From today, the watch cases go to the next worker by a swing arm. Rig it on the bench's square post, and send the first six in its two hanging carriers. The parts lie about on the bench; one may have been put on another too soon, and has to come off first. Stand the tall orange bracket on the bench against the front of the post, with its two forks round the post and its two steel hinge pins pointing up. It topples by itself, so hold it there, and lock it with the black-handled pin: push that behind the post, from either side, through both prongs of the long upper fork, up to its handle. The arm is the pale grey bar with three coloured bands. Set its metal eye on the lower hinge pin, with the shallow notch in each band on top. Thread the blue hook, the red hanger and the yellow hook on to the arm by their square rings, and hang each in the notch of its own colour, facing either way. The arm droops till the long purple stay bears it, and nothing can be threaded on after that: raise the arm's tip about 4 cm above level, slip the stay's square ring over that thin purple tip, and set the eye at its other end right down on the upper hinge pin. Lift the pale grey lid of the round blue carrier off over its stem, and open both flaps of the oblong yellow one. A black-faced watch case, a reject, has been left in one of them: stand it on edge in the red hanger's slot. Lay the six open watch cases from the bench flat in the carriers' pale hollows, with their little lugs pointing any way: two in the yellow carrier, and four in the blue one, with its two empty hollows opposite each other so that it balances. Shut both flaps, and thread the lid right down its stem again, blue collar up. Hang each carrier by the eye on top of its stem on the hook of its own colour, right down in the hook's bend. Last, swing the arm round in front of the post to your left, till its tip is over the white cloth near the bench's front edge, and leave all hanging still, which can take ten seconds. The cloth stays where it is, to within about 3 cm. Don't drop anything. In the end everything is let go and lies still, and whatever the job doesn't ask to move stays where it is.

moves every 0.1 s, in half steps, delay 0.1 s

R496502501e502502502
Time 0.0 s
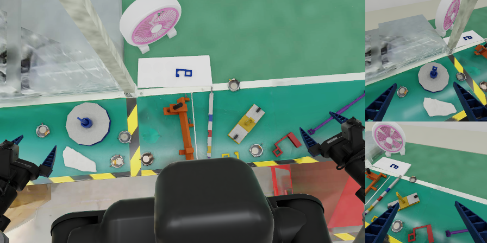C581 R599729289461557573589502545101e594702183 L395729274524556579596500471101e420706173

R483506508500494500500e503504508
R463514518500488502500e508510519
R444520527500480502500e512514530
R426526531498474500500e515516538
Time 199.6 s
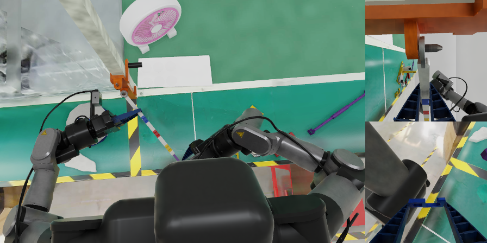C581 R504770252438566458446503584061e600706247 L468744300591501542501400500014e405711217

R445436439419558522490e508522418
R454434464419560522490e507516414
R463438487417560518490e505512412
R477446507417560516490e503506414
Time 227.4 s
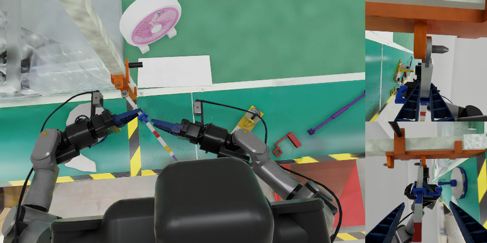C581 R476748291404499529499600500081e585721229 L468744300591501542497400509014e404711217

R487502506
R487502506498502498500
R489504507
R487498504
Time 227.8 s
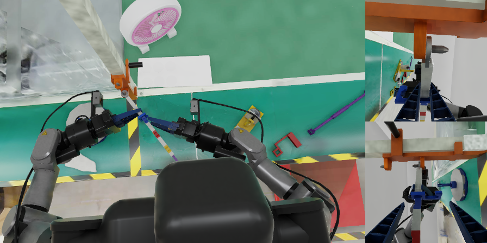C581 R473749293405500530500600499081e583721230 L468744300591501542497400509014e404711217

R489500505
R491502505
R491502505
R491502505
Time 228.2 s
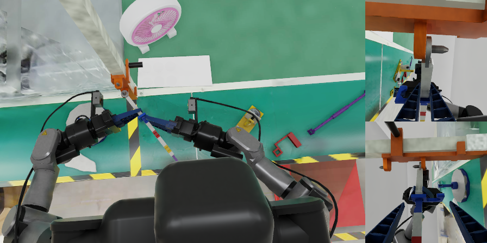C581 R471748294405500530499600499081e582722231 L468744300591501542497400509014e404711217

R492504503
R494504503
R493502505
R493502505
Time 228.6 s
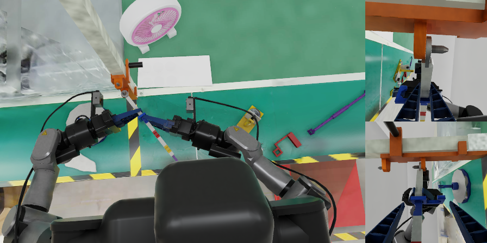C581 R470748294405500530499600499081e581722232 L468744300591501542497400509014e404711217

R492502503
R492504503
R493502505
R493502505498502500500
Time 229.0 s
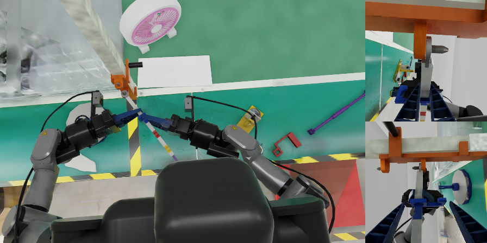C581 R469748295405500530499600499081e580722233 L468744300591501542497400509014e404711217

R494502503
R496504501
R498504500
R498502500500500500469
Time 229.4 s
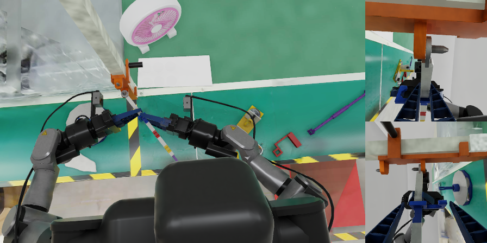C581 R468748296405500531499600498081e579722233 L468744300591501542497400509014e404711217

R498502500500500500469
R500502500500500500482
R500502500500500500490
R500502500500500500490
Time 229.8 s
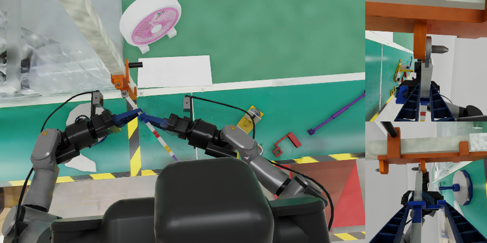C581 R467748296405499531499600499061e579722233 L468744300591501542497400509014e404711217

R502502502500500498490
hold
hold
hold
hold
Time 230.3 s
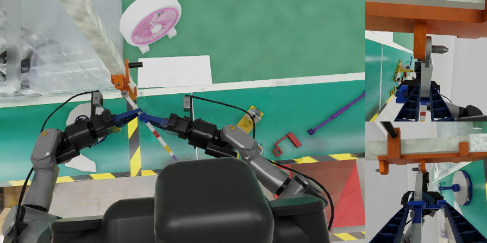C581 R468748296405500531499600499061e579722233 L468744300591501542497400509014e404711217

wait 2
R502500496
R503500494
R505502493
R505502493
R505502493
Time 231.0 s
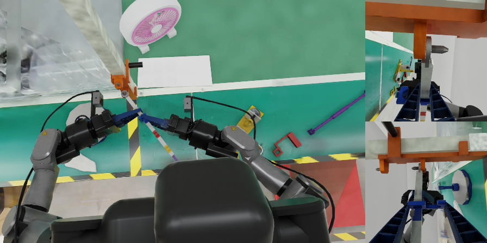C581 R468748295405500531500600499061e580722233 L468744300591501542497400509014e404711217

R505502493
R505502493
R505500493
R505500493
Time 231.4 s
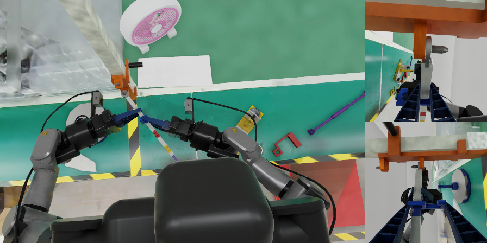C581 R469748294405500531500600499061e581722232 L468744300591501542497400509014e404711217

R505502495
R502504496
R502504498
R502504498
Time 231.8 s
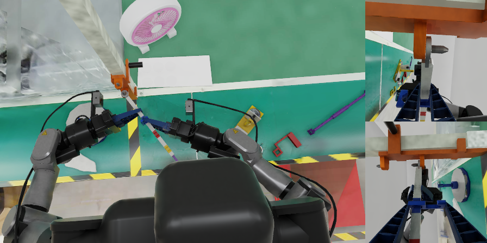C581 R470748293405500530500600499061e581722231 L468744300591501542497400509014e404711217

hold
R500502500500500502520
R500500500500500502520
R500500502500502500513
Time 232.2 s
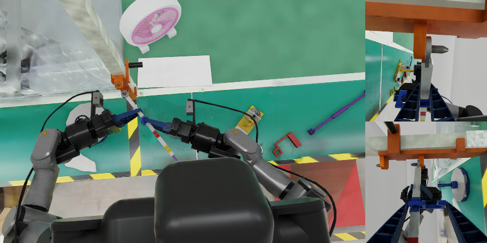C581 R470749292405500530500600499078e581722230 L468744300591501542497400509014e404711217

hold
hold
hold
hold
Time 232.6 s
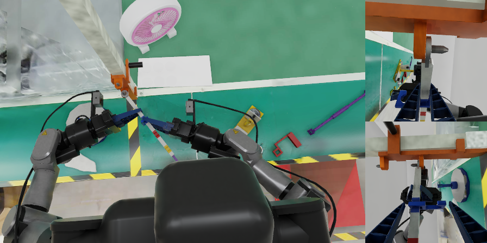C581 R470749293405500531500600499079e582722230 L468744300591501542497400509014e404711217

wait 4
R519500494e513496492
R557498481e539486475
R567500478e548482470
R540504487e526490483
R511500495
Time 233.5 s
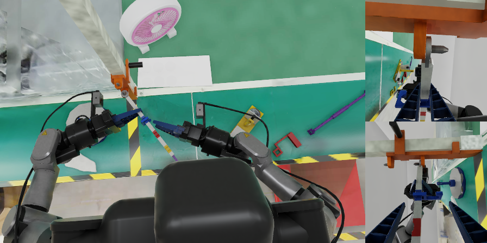C581 R478749290405500531500600499079e587720226 L468744300591501542497400509014e404711217

hold
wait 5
R510500501502500498500e503498494
R537500507509504493500e513494475
R573506509518512486500e527486449
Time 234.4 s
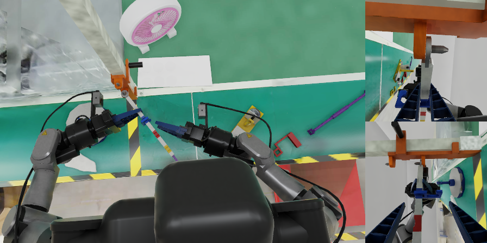C581 R481748290405500531501600501079e589719224 L468744300591501542497400509014e404711217

R608512510525516475500e535478428
R633522501527514463500e539468414
R648528495528514455500e540458410
R649532487526510451500e535452414
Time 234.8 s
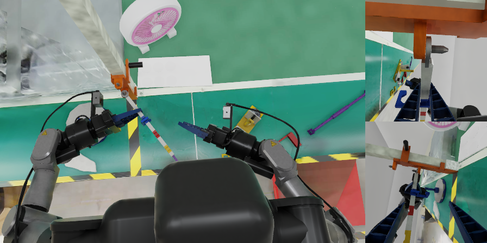C581 R503751291409513540522596519079e595714211 L468744300591501542497400509014e404711217

R636530479520506452500e530450425
R611524480513504459500e521456442
R570516485508502473500e513470463
R529506494501502490500e504488484
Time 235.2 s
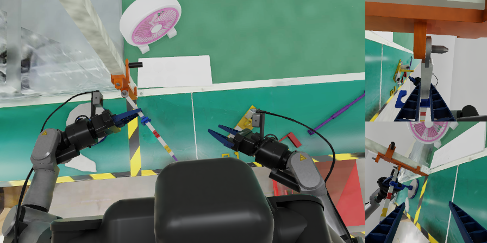C581 R528756288418534547551581530079e601706197 L468744300591501542497400509014e404711217

R504502497
hold
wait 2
R531520498504500486500e505492493
R612564490514496451500e521470480
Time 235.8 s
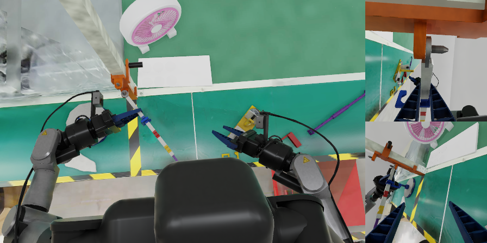C581 R531757287420537547554578531079e602703195 L468744300591501542497400509014e404711217

R717602475521490412500e538440469
R794604457520482390500e547418464
R816570443513474385500e544412469
R779528445504472402500e535420478
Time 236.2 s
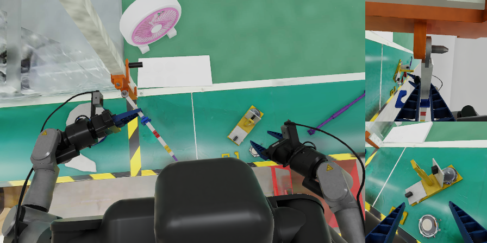C581 R576775281451573548584525548079e608693190 L468744300591501542497400509014e404711217

R682502461500478437500e524446489
R577498482499492476500e509476495
R517500494
hold
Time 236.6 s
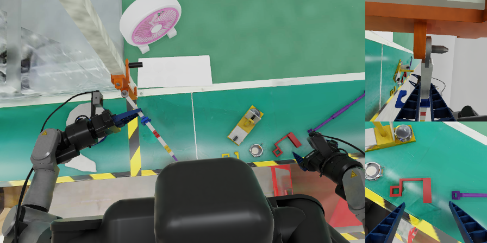C581 R607777275475586544581493558079e612683188 L468744300591501542497400509014e404711217

hold
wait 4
R499510506500500498461
R497520512500500498461
R490522513500500500475
